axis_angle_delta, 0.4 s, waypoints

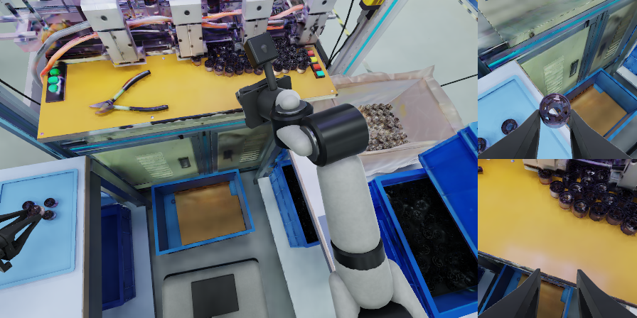R 564 -138 280, 74 29 -60, 37 -93 0, 31. L 400 342 139, 71 -47 -53, -55 -83 0, 24. Camera 268 -40 652, 37 -14 -92, -16 -98 9

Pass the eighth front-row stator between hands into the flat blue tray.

right position: 5.6 -8.8 -1.8; rotation: 0.01 0.04 -1.00 28.8; gripper: 3.0
left position: -1.7 8.1 -7.1; rotation: -0.01 -0.01 1.00 25.0; gripper: 2.0
